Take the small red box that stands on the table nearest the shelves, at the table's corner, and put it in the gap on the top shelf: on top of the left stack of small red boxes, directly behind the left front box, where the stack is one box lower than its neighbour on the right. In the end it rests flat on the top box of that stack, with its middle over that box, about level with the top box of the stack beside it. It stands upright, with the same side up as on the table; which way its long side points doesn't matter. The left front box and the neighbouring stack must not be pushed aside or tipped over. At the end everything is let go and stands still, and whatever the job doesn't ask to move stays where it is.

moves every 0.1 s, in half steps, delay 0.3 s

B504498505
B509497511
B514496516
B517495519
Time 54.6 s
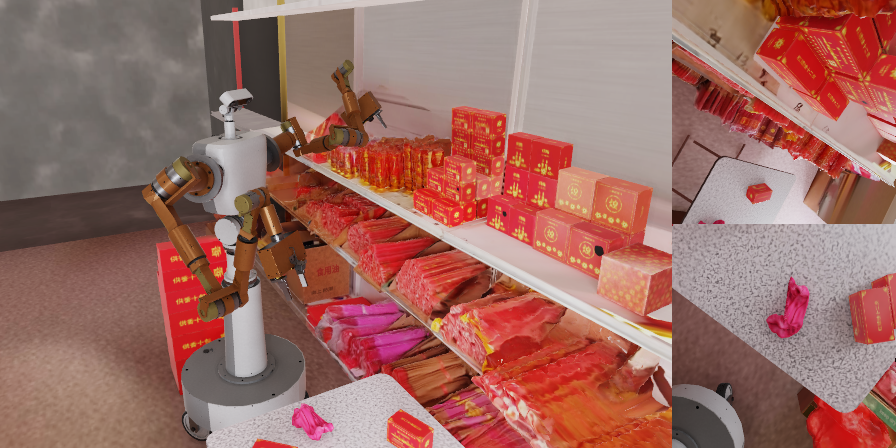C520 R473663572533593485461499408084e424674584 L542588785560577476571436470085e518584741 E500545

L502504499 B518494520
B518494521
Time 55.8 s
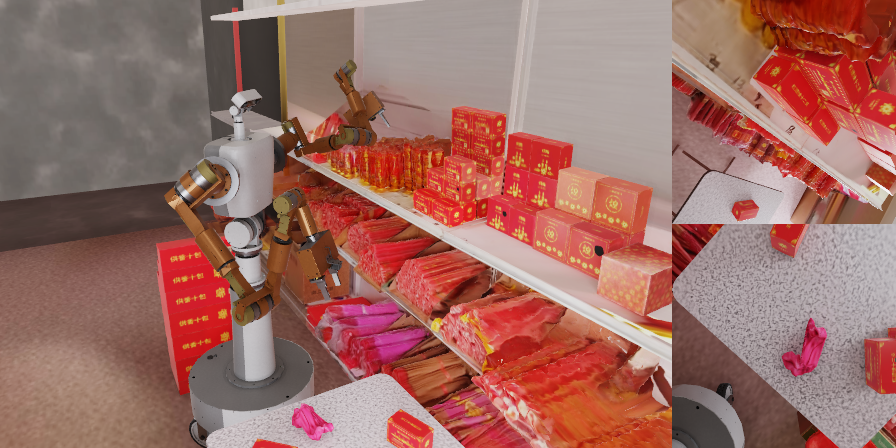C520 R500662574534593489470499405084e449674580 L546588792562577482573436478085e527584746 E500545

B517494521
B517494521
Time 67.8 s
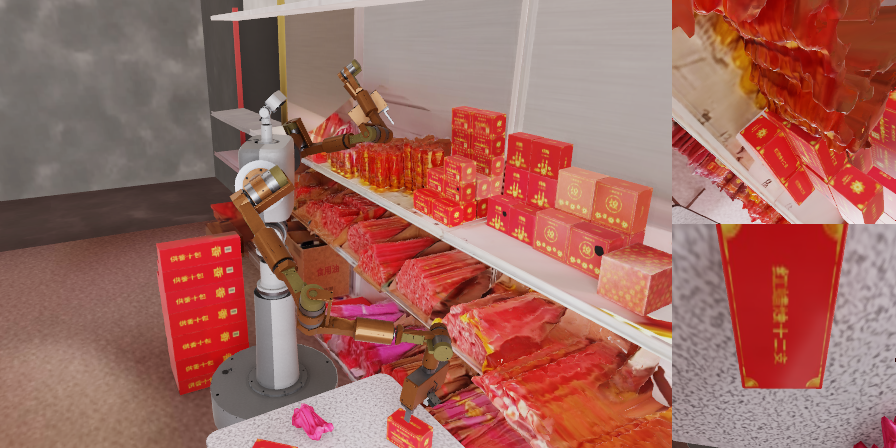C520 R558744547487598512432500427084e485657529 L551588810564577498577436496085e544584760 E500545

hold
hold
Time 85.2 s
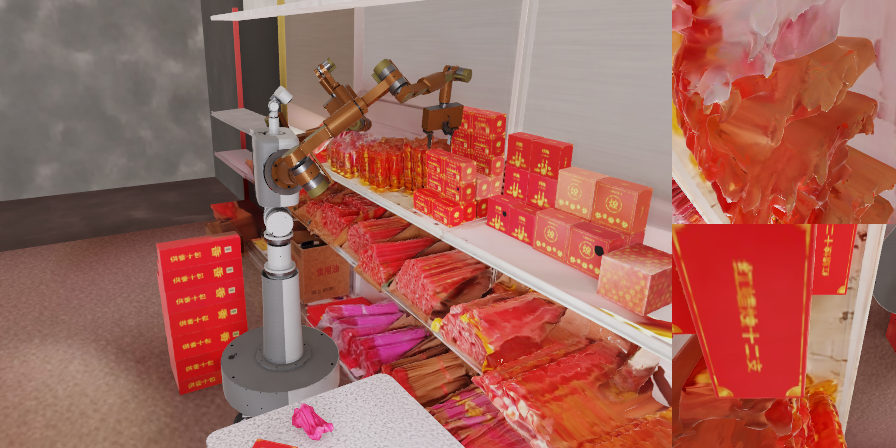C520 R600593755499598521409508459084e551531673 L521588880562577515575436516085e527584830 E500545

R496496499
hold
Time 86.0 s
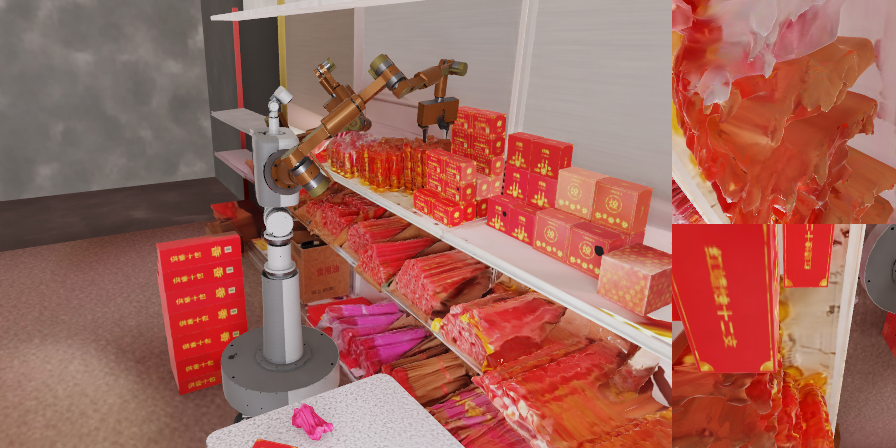C520 R596588754499598521409508459084e548528670 L521588880562577515575436516085e527584830 E500545

hold
hold
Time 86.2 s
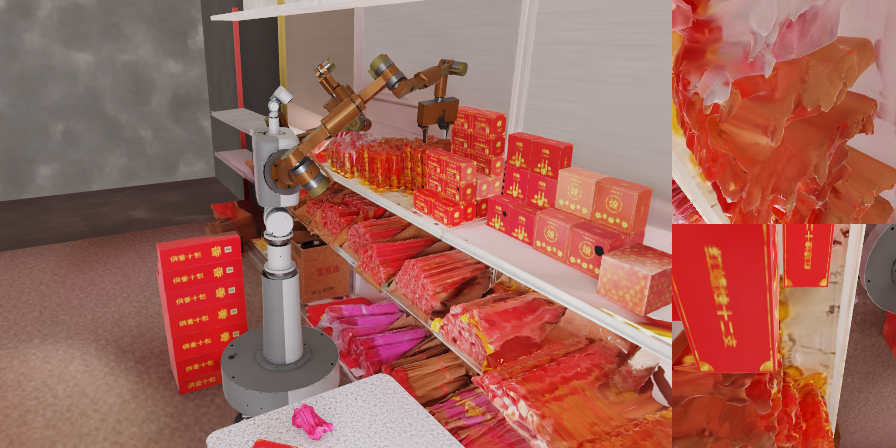C520 R596588754499598521409508459084e548528670 L521588880562577515575436516085e527584830 E500545

hold
hold
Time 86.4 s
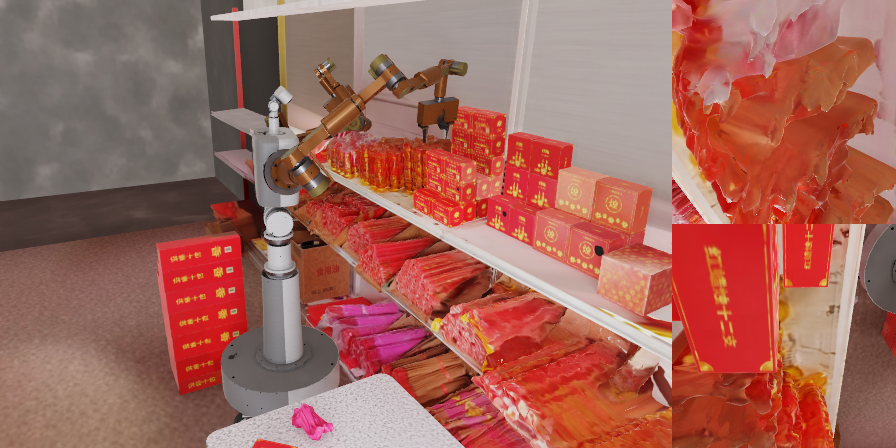C520 R596588754499598521409508459084e548528670 L521588880562577515575436516085e527584830 E500545

hold
hold
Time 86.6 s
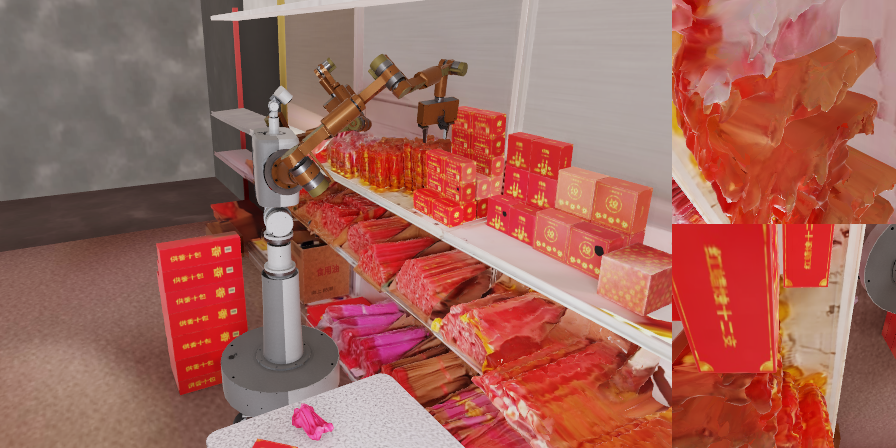C520 R596588754499598521409508459084e548528670 L521588880562577515575436516085e527584830 E500545

done
